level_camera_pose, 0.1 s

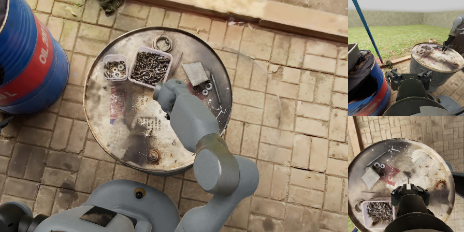R -5 1288 259, 0 100 1, -34 0 -94, 17. L -585 1142 255, 52 57 63, 77 -1 -63, 102. Camera 1327, 0 98 19, 100 0 0
R499822315500600501466500406017 L354785314552557563577499437102

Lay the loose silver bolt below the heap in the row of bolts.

R499822314500600500466500406017
